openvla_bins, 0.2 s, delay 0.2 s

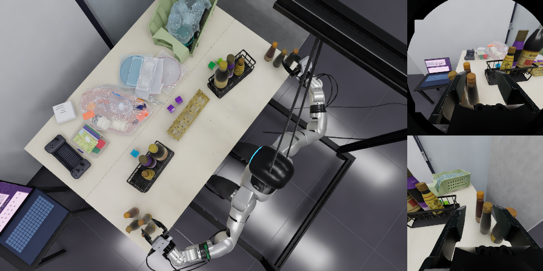R 374 -342 1300, -57 -76 29, 82 -56 13, 50. L -221 363 1178, -73 -65 21, 68 -72 11, 53. Camera 1410, 0 -16 -99

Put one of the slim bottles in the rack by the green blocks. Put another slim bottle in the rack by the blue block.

138 127 132 129 129 128 164 129 137 131 129 125 122 170
